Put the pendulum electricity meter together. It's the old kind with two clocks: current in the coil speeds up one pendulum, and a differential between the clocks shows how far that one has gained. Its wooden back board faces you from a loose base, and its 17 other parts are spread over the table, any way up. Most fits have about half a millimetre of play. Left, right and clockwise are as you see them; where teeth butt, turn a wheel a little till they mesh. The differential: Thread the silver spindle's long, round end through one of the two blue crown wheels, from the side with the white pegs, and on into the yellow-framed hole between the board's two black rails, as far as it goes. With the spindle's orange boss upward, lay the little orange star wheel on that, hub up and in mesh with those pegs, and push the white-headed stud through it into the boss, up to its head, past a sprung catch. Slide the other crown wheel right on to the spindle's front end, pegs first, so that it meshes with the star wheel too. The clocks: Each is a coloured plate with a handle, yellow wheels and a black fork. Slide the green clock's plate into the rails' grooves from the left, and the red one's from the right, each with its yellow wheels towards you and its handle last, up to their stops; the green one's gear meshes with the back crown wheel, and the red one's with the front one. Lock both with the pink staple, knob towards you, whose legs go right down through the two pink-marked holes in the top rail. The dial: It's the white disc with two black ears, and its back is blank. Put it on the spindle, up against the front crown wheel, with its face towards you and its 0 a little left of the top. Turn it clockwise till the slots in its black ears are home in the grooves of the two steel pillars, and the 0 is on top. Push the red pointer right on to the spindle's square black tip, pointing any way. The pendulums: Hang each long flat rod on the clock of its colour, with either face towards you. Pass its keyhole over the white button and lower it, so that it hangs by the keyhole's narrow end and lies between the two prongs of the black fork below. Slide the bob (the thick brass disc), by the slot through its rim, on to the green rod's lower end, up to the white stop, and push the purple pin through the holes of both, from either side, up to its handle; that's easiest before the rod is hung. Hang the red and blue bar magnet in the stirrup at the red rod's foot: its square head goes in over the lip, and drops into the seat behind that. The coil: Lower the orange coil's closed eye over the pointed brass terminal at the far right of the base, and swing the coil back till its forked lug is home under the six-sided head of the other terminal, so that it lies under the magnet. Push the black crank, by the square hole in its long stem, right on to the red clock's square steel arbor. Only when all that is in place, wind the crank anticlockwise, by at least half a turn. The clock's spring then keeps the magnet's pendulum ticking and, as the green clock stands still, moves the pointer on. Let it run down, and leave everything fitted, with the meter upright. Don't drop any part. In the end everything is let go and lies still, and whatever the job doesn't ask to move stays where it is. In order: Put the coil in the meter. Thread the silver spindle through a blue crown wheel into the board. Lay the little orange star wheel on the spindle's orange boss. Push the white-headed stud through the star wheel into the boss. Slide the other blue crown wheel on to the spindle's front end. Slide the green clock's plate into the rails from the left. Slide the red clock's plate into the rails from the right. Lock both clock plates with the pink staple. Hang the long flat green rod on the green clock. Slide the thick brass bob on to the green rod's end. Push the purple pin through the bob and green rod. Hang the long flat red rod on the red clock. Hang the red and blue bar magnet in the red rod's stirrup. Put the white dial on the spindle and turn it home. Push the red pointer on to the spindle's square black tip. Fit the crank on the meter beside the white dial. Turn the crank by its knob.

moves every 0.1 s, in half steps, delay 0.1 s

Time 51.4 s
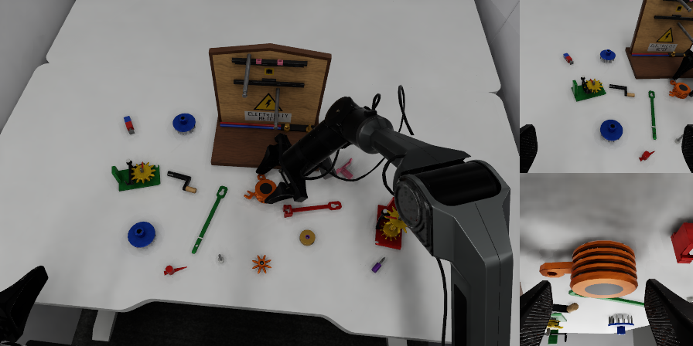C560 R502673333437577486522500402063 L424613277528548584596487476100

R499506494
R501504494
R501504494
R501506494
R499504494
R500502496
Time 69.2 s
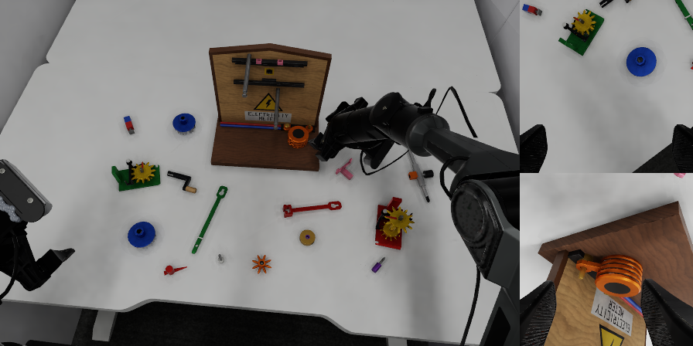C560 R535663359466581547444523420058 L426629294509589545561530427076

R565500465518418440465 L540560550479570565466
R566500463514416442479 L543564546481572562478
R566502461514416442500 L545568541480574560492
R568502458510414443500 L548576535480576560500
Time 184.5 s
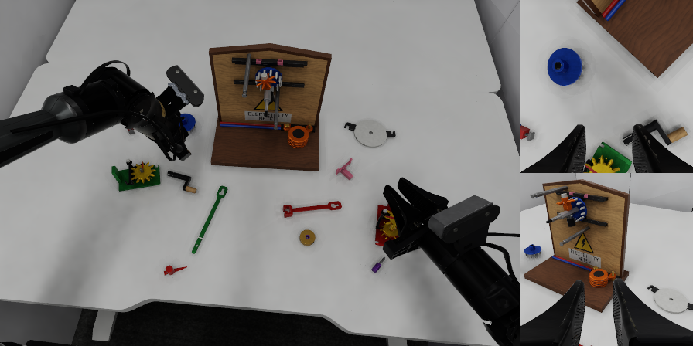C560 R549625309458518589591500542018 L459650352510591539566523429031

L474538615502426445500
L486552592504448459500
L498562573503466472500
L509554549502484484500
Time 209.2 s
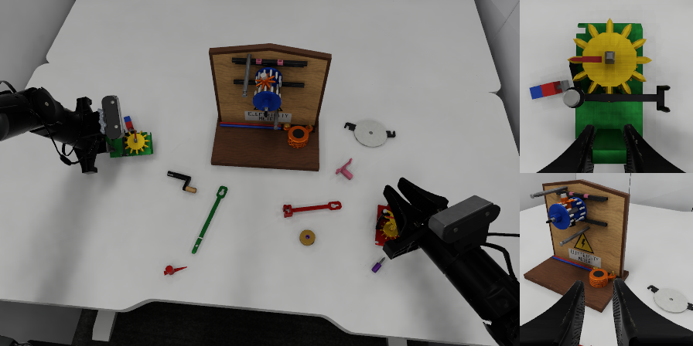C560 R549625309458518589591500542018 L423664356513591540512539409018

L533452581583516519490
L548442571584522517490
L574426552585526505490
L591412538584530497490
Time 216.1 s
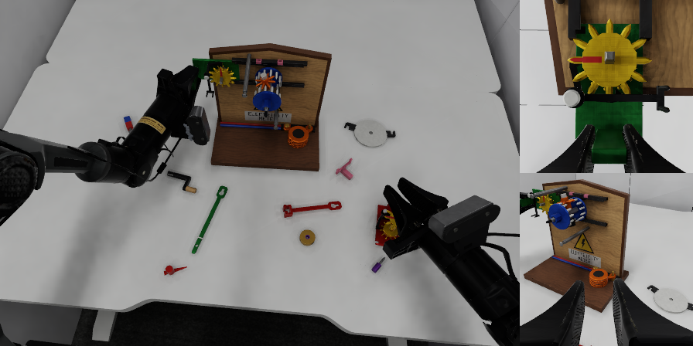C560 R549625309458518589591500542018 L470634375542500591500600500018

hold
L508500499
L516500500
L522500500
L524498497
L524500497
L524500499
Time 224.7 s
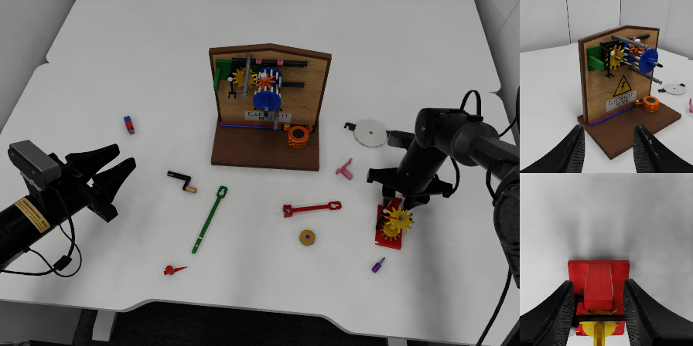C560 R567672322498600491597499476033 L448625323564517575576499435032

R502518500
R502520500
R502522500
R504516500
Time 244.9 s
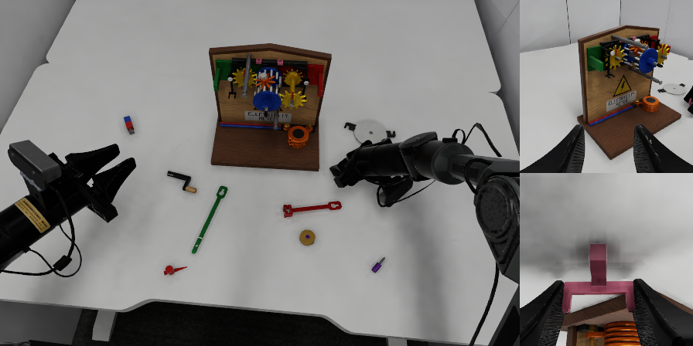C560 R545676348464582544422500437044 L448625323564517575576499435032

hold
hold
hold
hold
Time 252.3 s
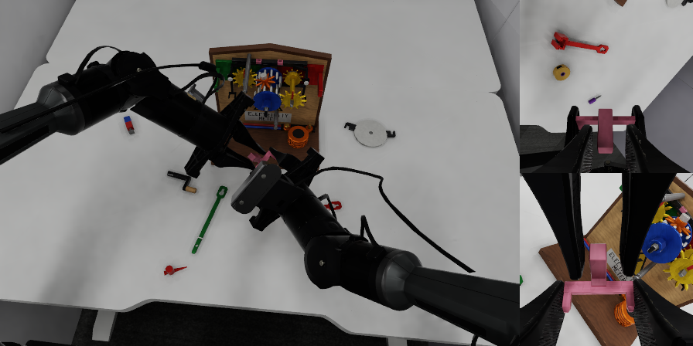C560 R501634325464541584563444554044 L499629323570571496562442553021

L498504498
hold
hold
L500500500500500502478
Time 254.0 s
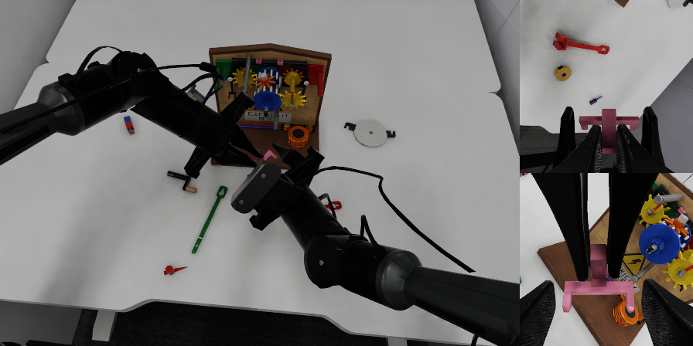C560 R501634325465541584563444554059 L499629323570571496562442553009

hold
hold
hold
hold
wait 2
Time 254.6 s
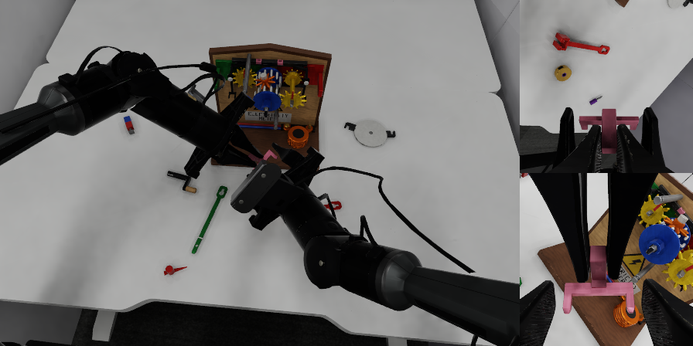C560 R501633325464540584563444553059 L499629323570571495562442553009

R503496490 L486484502
R506490481 L472468503
R513484468 L464454488509512509491
R518480460 L459442472518526520491
R541472473504506504500 L485464457532542537491
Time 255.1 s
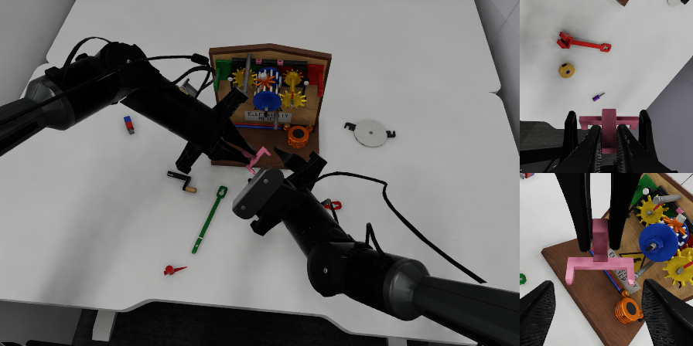C560 R502632321464540584563444554059 L496625323568573494565443549009

R564466493509512509500 L512492446542552550491
R597456522516520518500 L527512467555548558491
R621446543523526526500 L524520495563540562491
R631442542528524531500 L511508545575522558491
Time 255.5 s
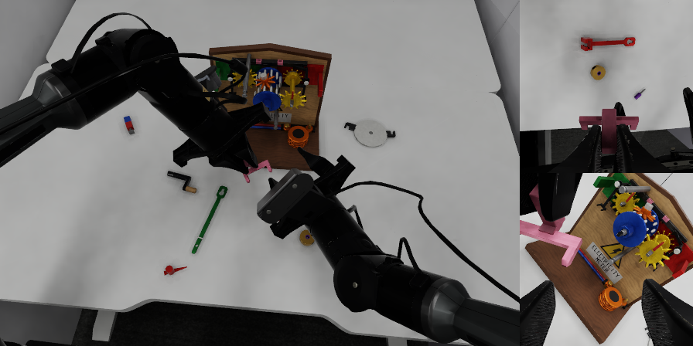C560 R513627321468534588570445546059 L497623316546589497588455514009

R630442532528520533500 L505490580584510553491
R616452512522510536500 L502460608591498544491
R604462495518504536500 L504434626597490538491
R584478475510496537500 L519410637601490525491
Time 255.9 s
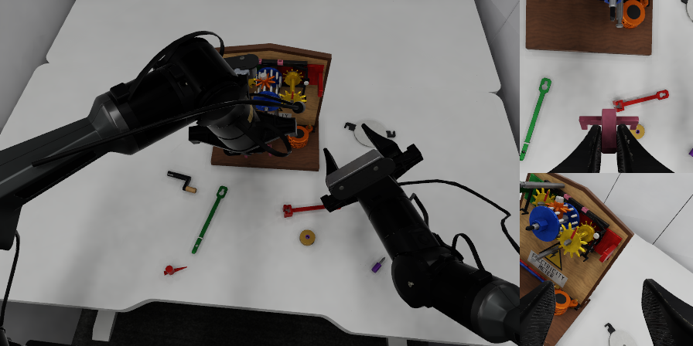C560 R535619326475517595584455530059 L498622327518592535598483492009

R568492462502492538500 L533396641602492517491
R549508448492486539500 L540434647581496509491
R537522438484484540500 L538474649559498504491
R521532433478484539500 L526518632534500500491
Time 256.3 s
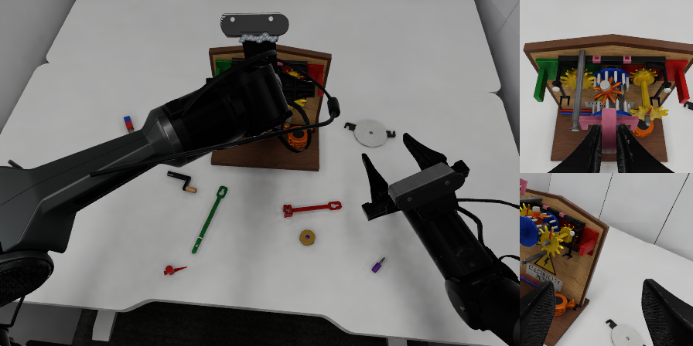C560 R547619320469511595591474532059 L503611349507566575600499491009

R511536434474484535500 L513540615518500498491
R503530449479488526500 L503534584510500497491
R500522464482492520500 L504518558508502495491
R500512480491496509500 L504500534508502495491
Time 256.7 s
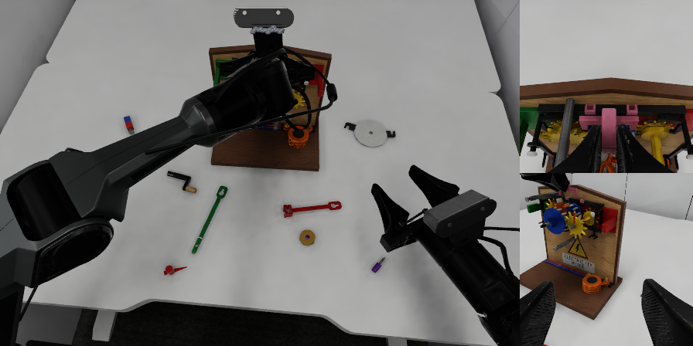C560 R549624310460516590591497541059 L504620367505560580600501493009

R503504492 L510488515508504495491
R506500497 L509484507506504497491
R506498499 L507484505506504497491
R506498501 L507484505506502497491
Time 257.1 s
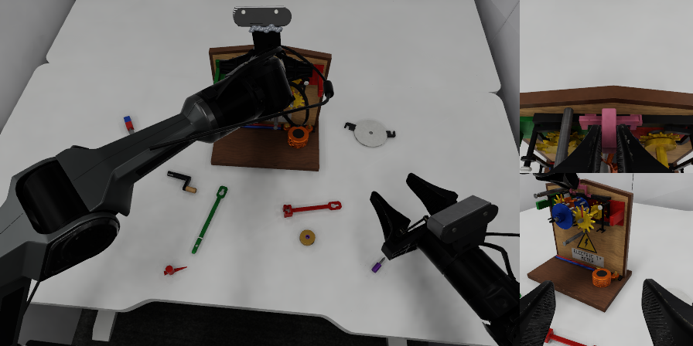C560 R548625308457518589590501543059 L504621369505559580600501493009

R504498502 L505486506506502497491
R504498502 L504488504
L502490504
L500494502
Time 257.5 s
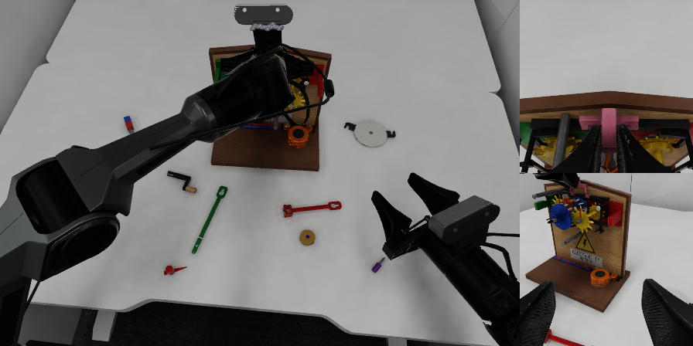C560 R549625308458518589590500543059 L505620370507558581600501491009

hold
hold
hold
hold
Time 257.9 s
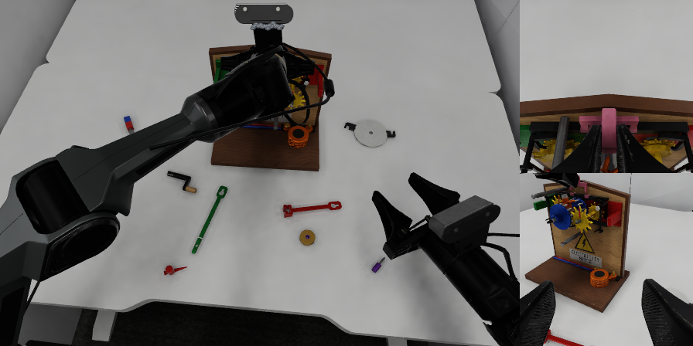C560 R549625309458518589591500542059 L505619370507557582600500491009

L498502502
L499504506
L501506508
L501508510502500500491
L503508508
L501508506
L500510504
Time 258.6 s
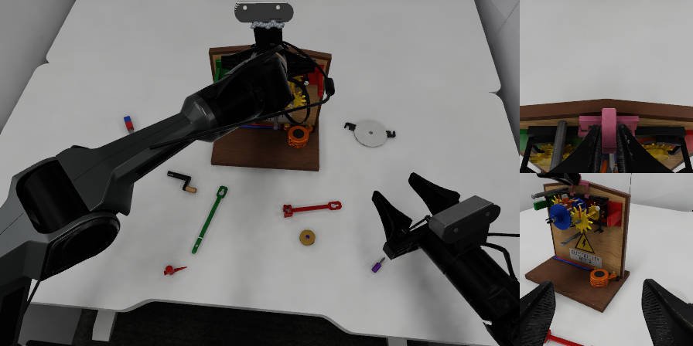C560 R549625309458517589591500542059 L505619371508556583600499491009

L500512502
L500512502
L500512502
L500512502
L500508500
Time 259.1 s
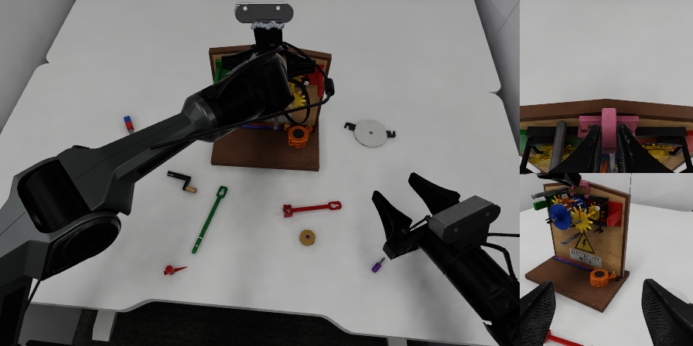C560 R549625309458517589591500542059 L505619371508556583600499491009

hold
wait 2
L498502500
L498504500500498502491
hold
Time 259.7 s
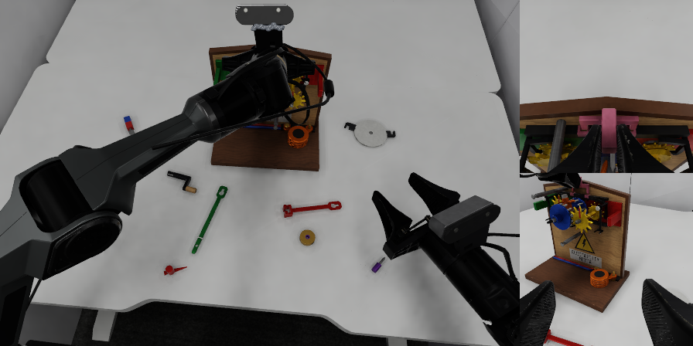C560 R549625309458517589591500542059 L505620371507556582600500491009

hold
hold
hold
hold
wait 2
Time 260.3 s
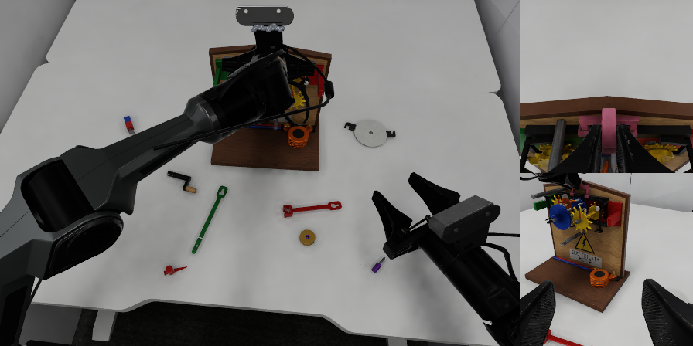C560 R549625309458517589591500542059 L505621371507556583600500491009

hold
hold
hold
hold
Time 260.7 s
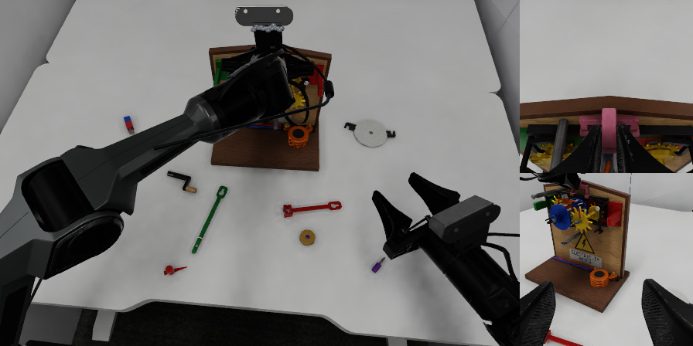C560 R549625309458517589591500542059 L505621371506556583600501492009

hold
hold
L500502502
L498504504
L498504504
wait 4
L502506500
L502510500
L502514500
L502520500
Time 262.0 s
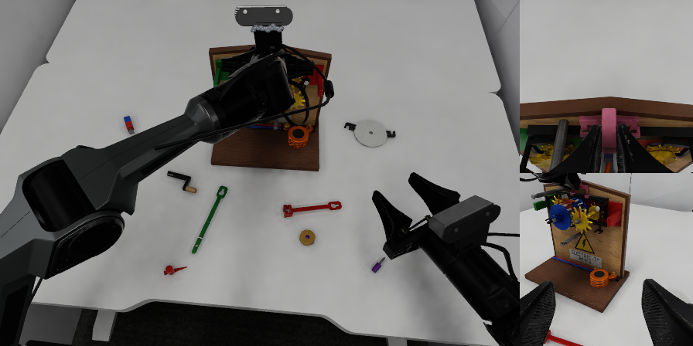C560 R549625309458517589591500542059 L505621371506556583600500493009

L502522500
L502524500
L502526500
L502526502
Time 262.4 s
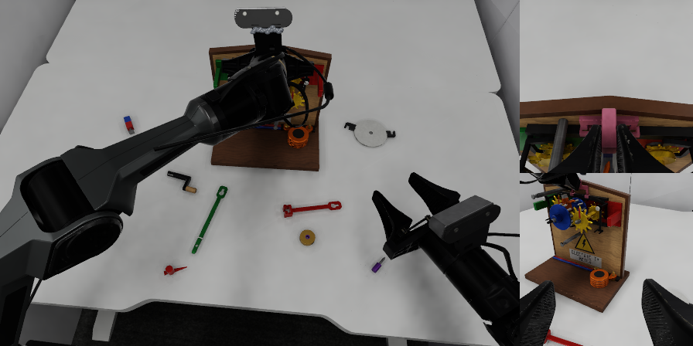C560 R549625309458517589591500542059 L505621371506555583600499493009

L500524502
L500524502
L500524502
L500524502
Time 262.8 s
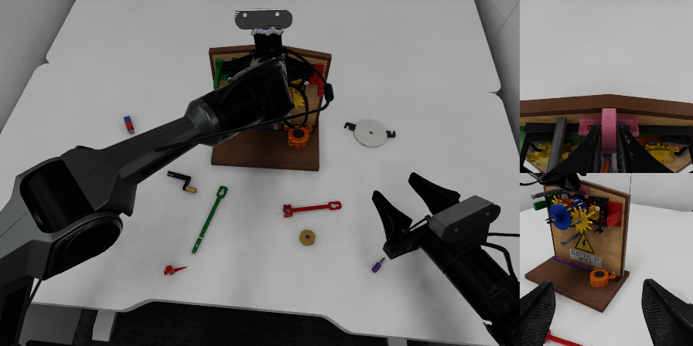C560 R549625309458517589591500542059 L505621371506555583600499493009

L500524502
L500522502
L500520502
L500520502
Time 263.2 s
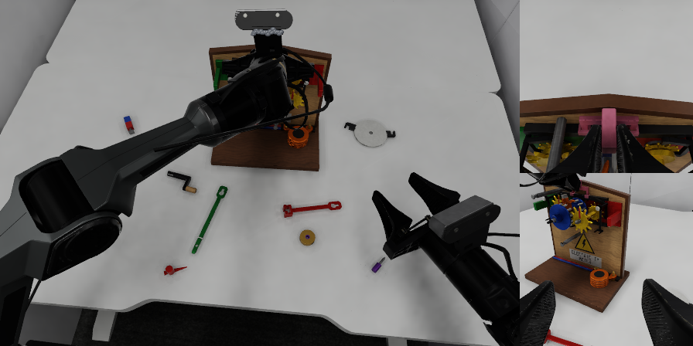C560 R549625309458517589591500542059 L505621371507555584600500492009

L500520502
L500520502
L500520502
L500520502
L500520502
L500520502
L500520502
L502512502495502507491
L502502502491502509491
L500502500494502505491
L498504498500502498491
L498504498497500492491
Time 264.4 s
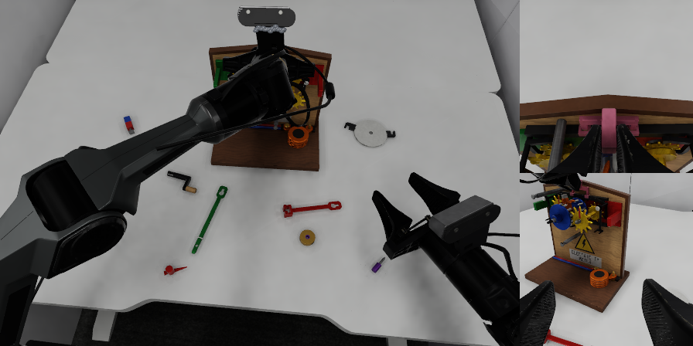C560 R549625309458517589591500542059 L505622371506557582600503491009

L496492500497500490491
L498488502494500497491
L500490504492500503491
L500490504494500503491
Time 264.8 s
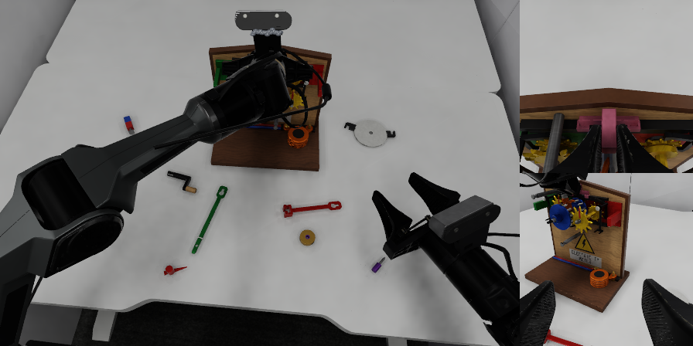C560 R549625309458517589591500542059 L505623371507558581600500491009

L500490502
L500490502
L500490502
L498490502
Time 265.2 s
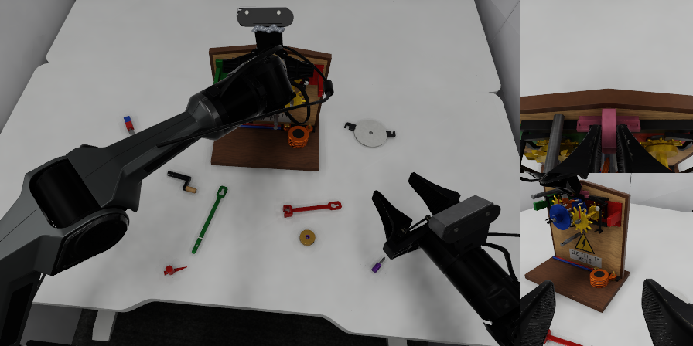C560 R549625309458517589591500542059 L505623372506560580600501491009

L500492502
L500492502
L500492502
L500492502
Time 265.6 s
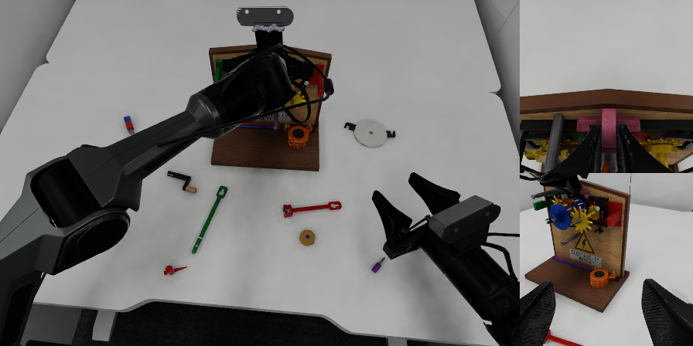C560 R549625309458517589591500542059 L505623372506561579600501491009

L500494502
L500494502
L500494502
L500494502
L500494502
L500494502
L500494502
L500494500
L500496502
L500496502
L500496500
L500496500
L500496500
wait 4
L502498498
L506500495502502500491
L505502493504502500491
L505504493506502499491
L505504493
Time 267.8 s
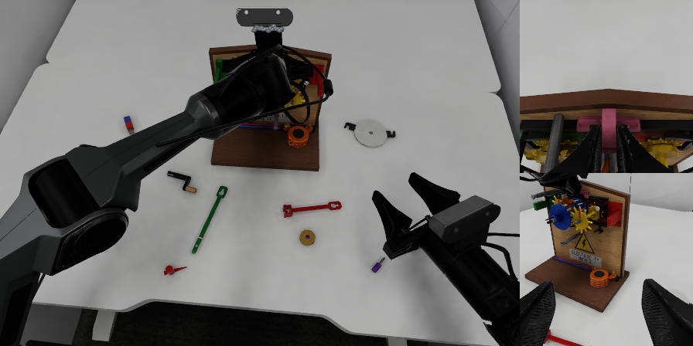C560 R549625309458517589591500542059 L505623371507560580600500491009

L505504493
L505504493
L505504493
L505502493
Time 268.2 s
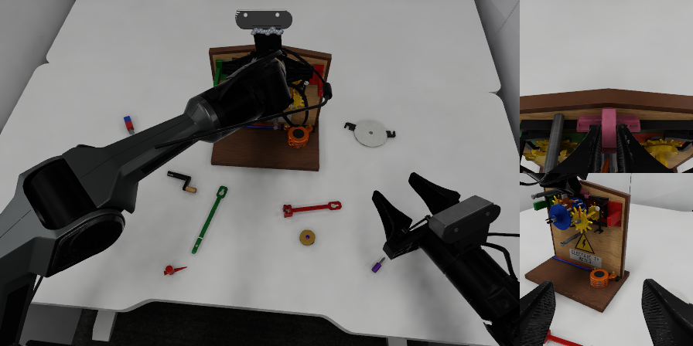C560 R549625309458517589591500542059 L505623371507558581600500491009

L505504493
L505504493
L505502493
L504502496
L502502498
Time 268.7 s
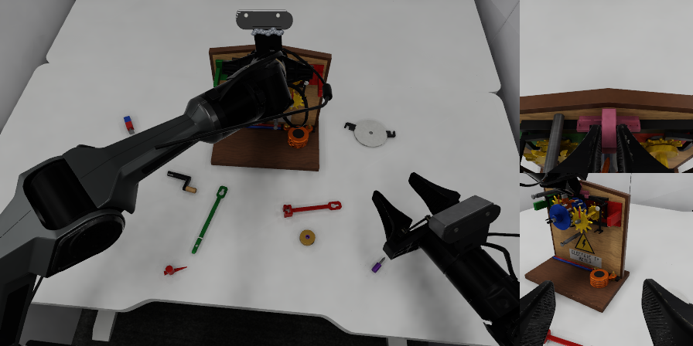C560 R549625309458517589591500542059 L505623371507558581600501491009

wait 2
L500502498500498500516
L500502498500498500516
L500502498500500500512
L498506496
L498506496
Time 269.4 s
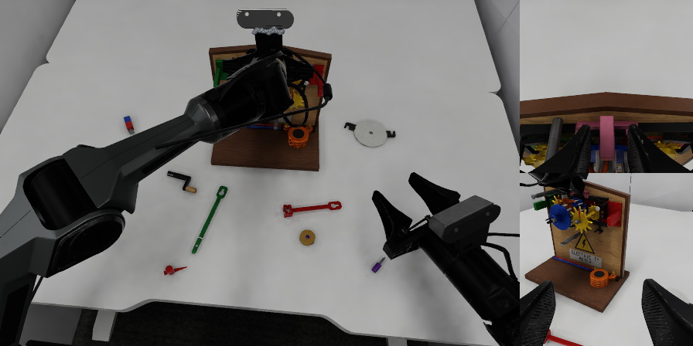C560 R549625309458517589591500542059 L506623372508557582599501490024

L498506496
L498506496
L498506496
L498506496
L498502498
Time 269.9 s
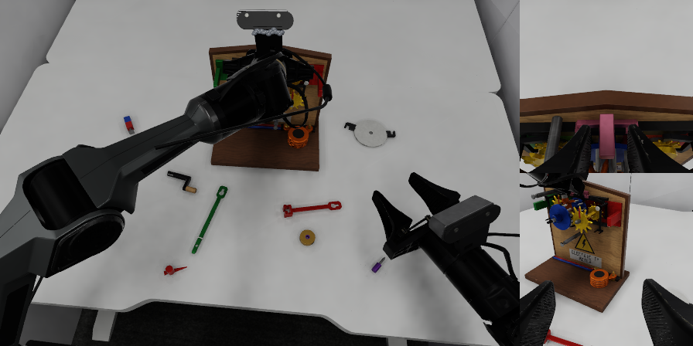C560 R549625309458517589591500542059 L505623372508557582600501490024

hold
hold
R507504509495506507500 L499494490
R514508519487512513500 L500488480
R532520539473526529500 L501480468
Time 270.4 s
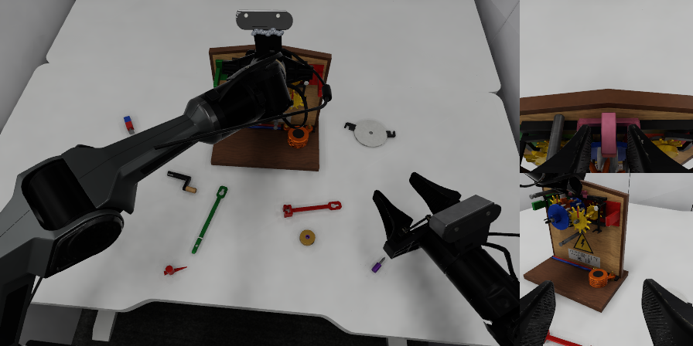C560 R550625309460518590591501541059 L505623371507557581600501490024

R546532553463538544500 L502476462
R555548560454548557500 L500462442
R555556560449554564500 L498450426
R544564552447556568487 L478462408491502511500
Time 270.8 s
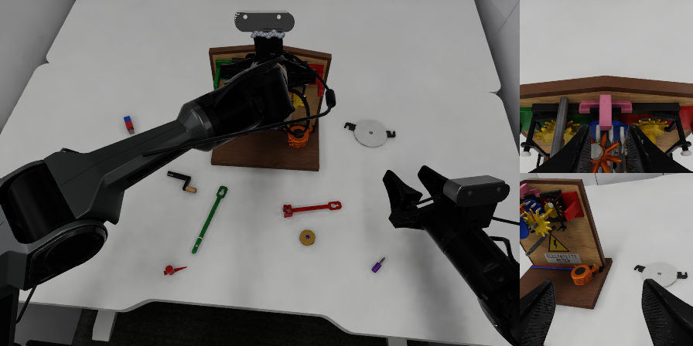C560 R557629317474528592594528518059 L505618363508558581600500490024

R535568542447558570487 L459478398482504518500
R519572530447558570493 L430536413463508534500
R509576523447558570500 L412586433448510544500
R491578511447556568500 L407620444438514545500
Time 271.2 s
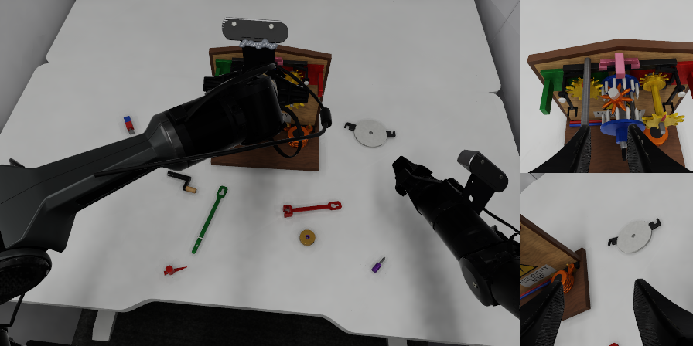C560 R563639324490547587576561476047 L499615348504567574599509487024

R480580502445556568500 L406634448432518542500
R463580490445556568500 L417634441425518532500
R452580481443558567500 L428632433422520523500
R434578471441556565500 L449634423418514507500
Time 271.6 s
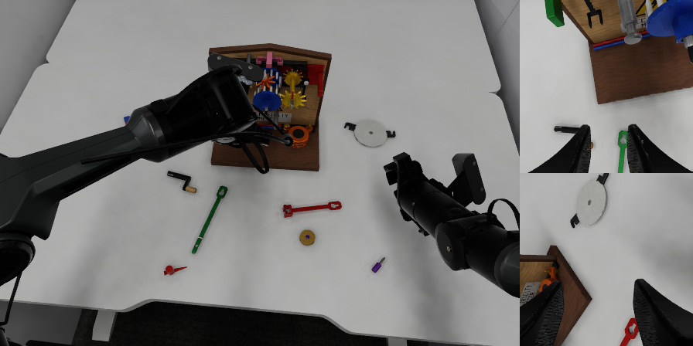C560 R560651325495568573536569438047 L484635339492589544594521473024

R423574462440556563500 L463640420415508497500
R408568452436556561500 L480632424423502490500
R399564443434556559500 L486622431432498489500
R392554435433554553500 L488606443451498493500
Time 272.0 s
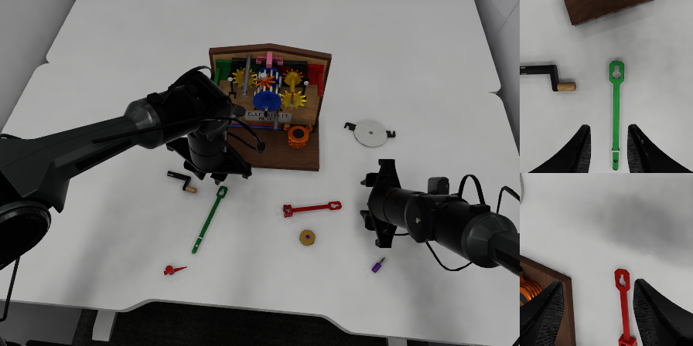C560 R548661320488586550490549414047 L478655327494600503593506464024

R390546431435548549500 L485592453468498499500
R401536438444540538500 L487570469482500502500
R414530445451532531500 L490554481490500501500
R439530460466520520500 L495534492
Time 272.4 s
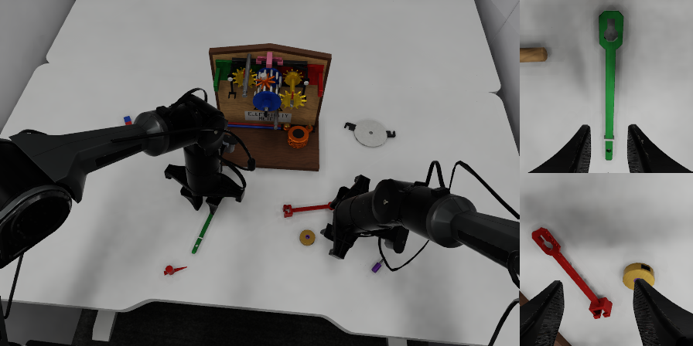C560 R532667311475593526458514410047 L474668319494598484594500465024

R459530474477512513500 L500522498
R478524484487504505500 L502514502
R487516489492500503500 L502512502
R493510491 L502512502
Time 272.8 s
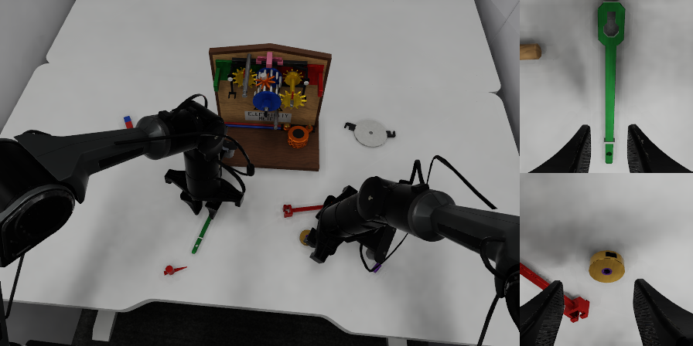C560 R526670308470594518450501414047 L474670318494598483593500464024

R495508492 L502512502
R495508492 L500510502
R495508490 L500506502
R495506492
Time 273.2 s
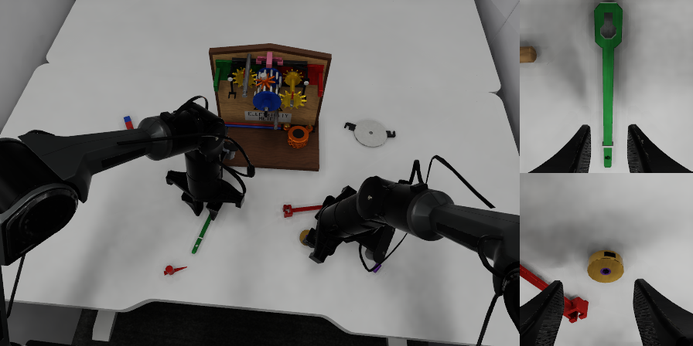C560 R526671308470594518450501413047 L474671318494598482593499464024

R497504494
R500502496
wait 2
L498512498
L498522498
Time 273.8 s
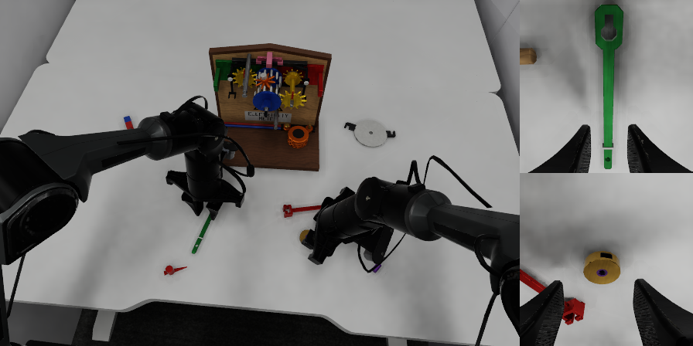C560 R525671307470594517451500413047 L474671318494598482593499464024

L498528496
L498526498
L500514498
L500512498
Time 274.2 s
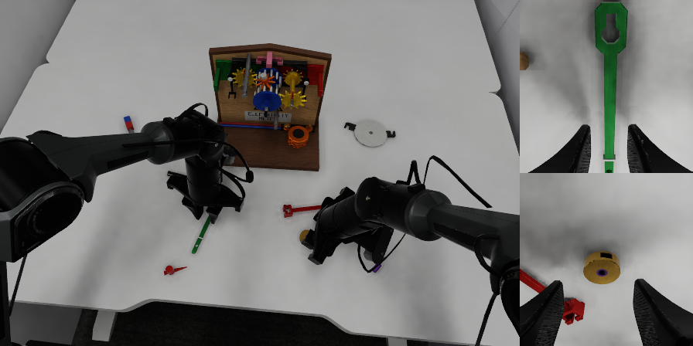C560 R525671307470594517451500413047 L474675318494598482593499464024

L500514498
L502518496
L502518496
L502512496
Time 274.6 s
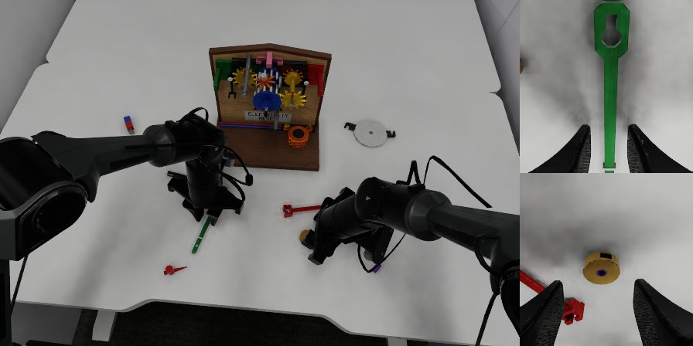C560 R525671307470594517451500413047 L474678317494598482593499464024

L500506496
hold
hold
hold
L500500498502502502476
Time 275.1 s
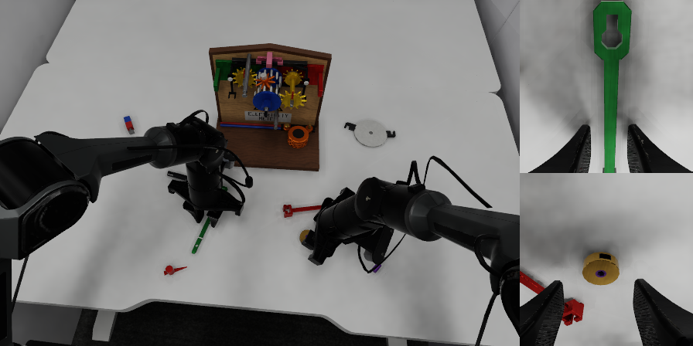C560 R525671307470594517451500413047 L474679317494598482593499464024

L500502498500502502476
L500500500500500500489
L500500500500502500493
L500502500500500500493
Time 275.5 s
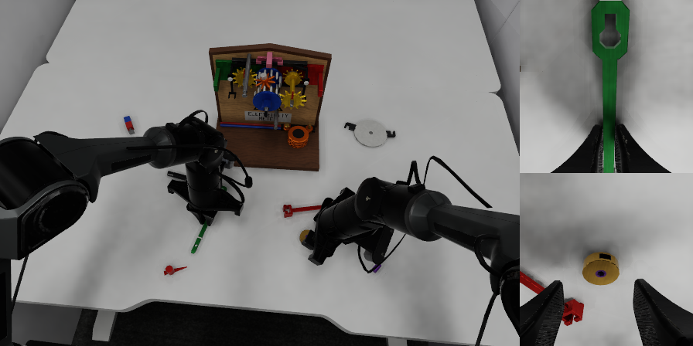C560 R525671307470594517451500413047 L474679317494598482593499464007

L500502500500500502493
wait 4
R496512502
R494520503
R492526505500498498500
R493522507
R495514511
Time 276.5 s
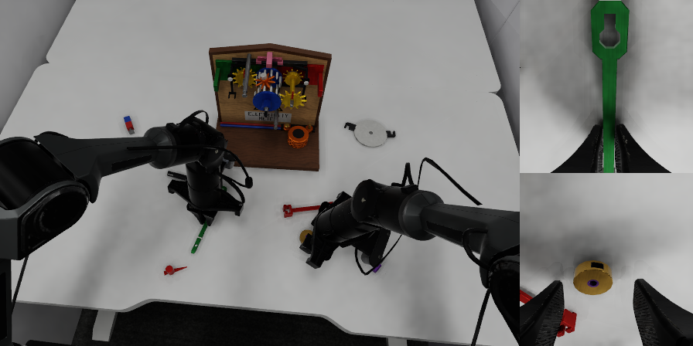C560 R524675306470594514452498412047 L474679317494598483593499464007

R495510513
R496510515
R494514515
R494514515
